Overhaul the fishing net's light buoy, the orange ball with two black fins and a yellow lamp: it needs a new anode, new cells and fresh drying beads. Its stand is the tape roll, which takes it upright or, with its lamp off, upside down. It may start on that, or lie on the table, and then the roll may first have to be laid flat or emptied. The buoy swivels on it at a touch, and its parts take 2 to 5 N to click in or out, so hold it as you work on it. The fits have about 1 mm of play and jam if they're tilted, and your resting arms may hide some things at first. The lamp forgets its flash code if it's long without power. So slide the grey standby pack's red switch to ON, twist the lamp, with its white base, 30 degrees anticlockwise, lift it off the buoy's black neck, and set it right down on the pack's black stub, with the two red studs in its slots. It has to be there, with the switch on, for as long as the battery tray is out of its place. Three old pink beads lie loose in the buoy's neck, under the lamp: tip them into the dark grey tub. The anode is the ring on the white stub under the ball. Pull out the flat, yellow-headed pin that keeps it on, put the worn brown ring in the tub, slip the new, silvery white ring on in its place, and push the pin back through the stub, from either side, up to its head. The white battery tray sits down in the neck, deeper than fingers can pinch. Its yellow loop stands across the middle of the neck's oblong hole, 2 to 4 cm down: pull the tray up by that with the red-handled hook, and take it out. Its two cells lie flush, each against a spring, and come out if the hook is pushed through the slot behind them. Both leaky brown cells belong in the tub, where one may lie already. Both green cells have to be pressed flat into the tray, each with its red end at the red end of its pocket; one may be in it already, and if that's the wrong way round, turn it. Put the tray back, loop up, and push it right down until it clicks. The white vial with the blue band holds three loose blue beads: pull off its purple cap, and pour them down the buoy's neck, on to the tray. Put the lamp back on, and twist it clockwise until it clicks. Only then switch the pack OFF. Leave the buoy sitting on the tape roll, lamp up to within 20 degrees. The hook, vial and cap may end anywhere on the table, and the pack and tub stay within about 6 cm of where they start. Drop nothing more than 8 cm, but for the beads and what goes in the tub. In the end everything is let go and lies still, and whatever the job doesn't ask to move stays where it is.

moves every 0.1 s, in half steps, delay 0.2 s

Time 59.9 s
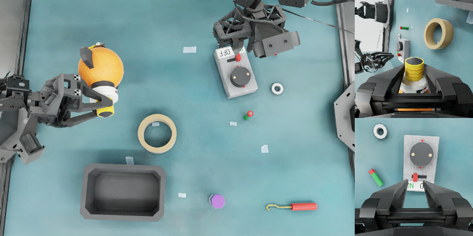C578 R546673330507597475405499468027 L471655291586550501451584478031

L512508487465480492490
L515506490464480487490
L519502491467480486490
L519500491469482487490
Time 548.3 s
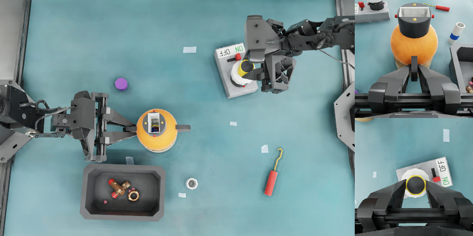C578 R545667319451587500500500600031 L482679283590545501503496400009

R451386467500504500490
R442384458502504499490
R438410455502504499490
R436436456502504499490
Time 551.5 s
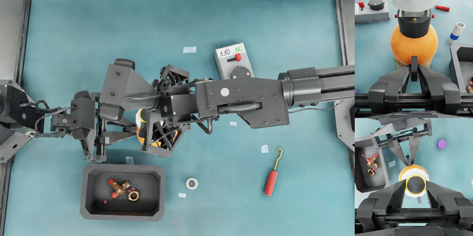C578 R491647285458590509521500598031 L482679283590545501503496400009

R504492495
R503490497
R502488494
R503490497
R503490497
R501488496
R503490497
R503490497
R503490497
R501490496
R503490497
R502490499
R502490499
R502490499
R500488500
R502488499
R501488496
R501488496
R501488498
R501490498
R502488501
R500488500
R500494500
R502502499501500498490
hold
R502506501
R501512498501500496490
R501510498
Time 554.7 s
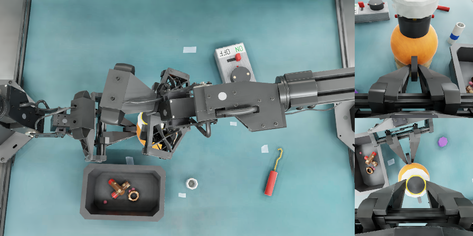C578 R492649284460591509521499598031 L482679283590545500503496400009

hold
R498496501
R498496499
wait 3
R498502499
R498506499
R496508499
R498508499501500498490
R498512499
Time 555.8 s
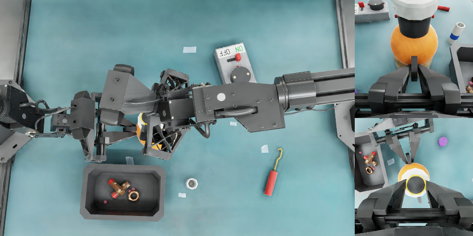C578 R492650284460591509521499598031 L482679283590545500503496400009

R498514499499500498490
R499512502
R500514500
R502516501
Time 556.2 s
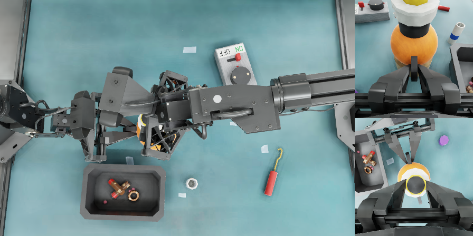C578 R492652284461592509521499598031 L482679283590545500503496400009

R502522501
R504524501
R500500500500500500490
R500500500
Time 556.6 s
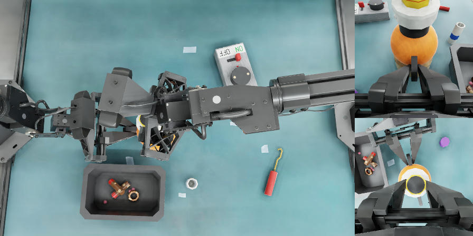C578 R491652284460591509520499598031 L482679283590545500503496400009

hold
hold
hold
R499496502
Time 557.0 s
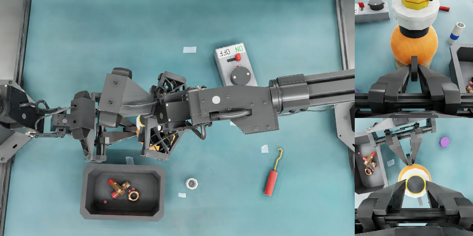C578 R491652284460591509520499598031 L482679283590545500503496400009

R499488502
R500482500
R502480501
R503486503
R504492501
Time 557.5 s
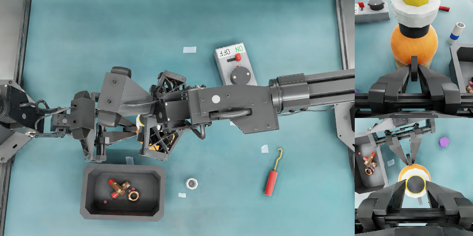C578 R491651284461592509521499598031 L482679283590545500503496400009

R505498504
R507500504
R508502502
R506498502
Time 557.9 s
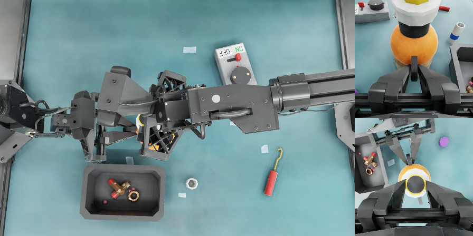C578 R491651284461592509521499598031 L482679283590545500503496400009

R506494502
R506492502
R505492504
R506492502
R506492502
R505492504
R506490502
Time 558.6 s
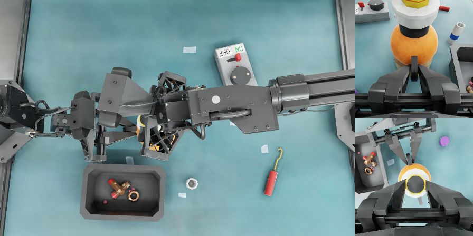C578 R491652284461592509521499598031 L482679283590545500503496400009

R502490501
R502492501
R501492502
R501492502
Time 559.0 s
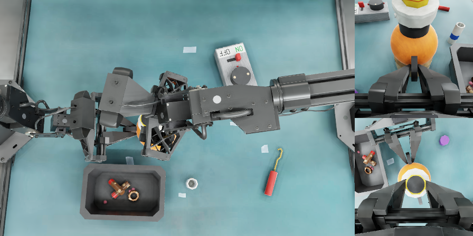C578 R492652284461592509521499598031 L482679283590545500503496400009

R501492502
R501490502
R501490502
R501492502
R501490502
R501490502
R501490502
R501490502
R501490502
R501490502
R501490502
R501492502
R502492501500500506490
R503494503500500508490
R504496501498500508490
R504500501498502506490
R504504501
R501504502
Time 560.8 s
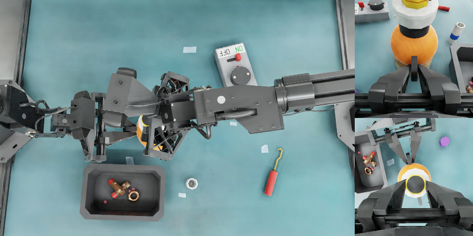C578 R492653284458590509520500598031 L482679283590545500503496400009

R502506501
R502508499
R504510501
R502510501
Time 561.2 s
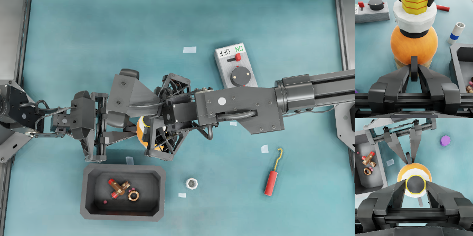C578 R492655284457590509521500598031 L482679283590545500503496400009

R502514499
R502518499
R500500500
R500500500500500500490
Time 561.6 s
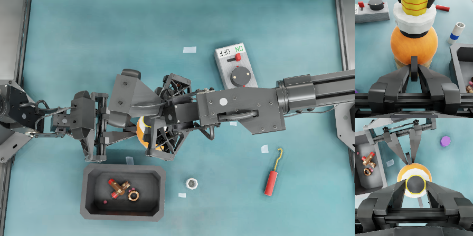C578 R492655284456590509521501598031 L482679283590545500503496400009

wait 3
R499502502500510500490
R499502502501520498490
R500502500501526498490
R498502499502526499490
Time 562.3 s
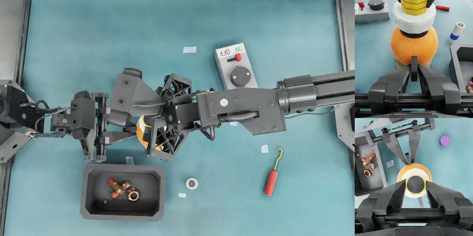C578 R492655284457589511527501596031 L482679283590545500503496400009

R498504501503528497490
R500504500503528497490
R498502501503528497490
R498502501503528497490
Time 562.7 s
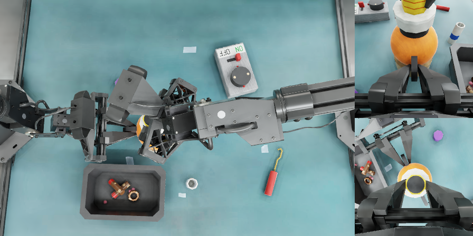C578 R493655285460590519543500590031 L482679283590545500503496400009

R498502499502526499490
R500502500502528499490
R498502501501528498490
R498500499501528496490
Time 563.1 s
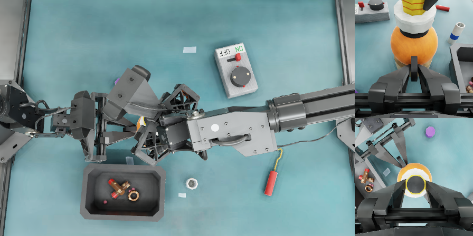C578 R493655285465590527560499580031 L482679283590545500503496400009

R498502499503528497490
R498502499502530499490
R498500501502518499490
R499500504502510499490
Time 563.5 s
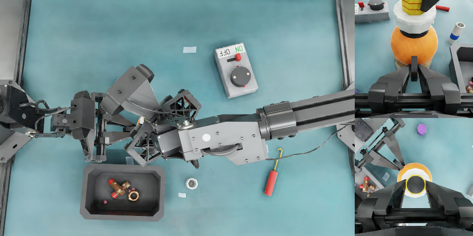C578 R493655284471590533572498570031 L482679283590544500502497400010

R499504504
R498502506
R496502505
R496502505
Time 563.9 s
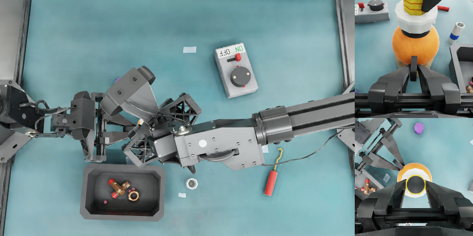C578 R493655284472590534573497568031 L482679283590544500502497400010

R498502506
R498502506
R498502506
R498502506
R498502506
R499502504
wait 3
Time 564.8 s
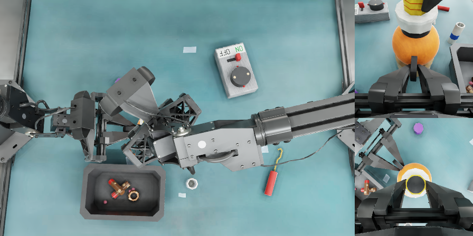C578 R493655284472590535574497568031 L482679283590545501502496400010

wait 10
R499500502500500500524
R499500502500500500524
R500502500500500500520
R498496499
R499496498
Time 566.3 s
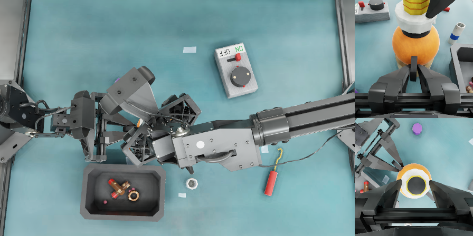C578 R493656285473590535575497566054 L482679283590545501503496400010

R499496498
R499494498
R499496498
R501496498
R499494498
R501496498
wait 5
R501496498
hold
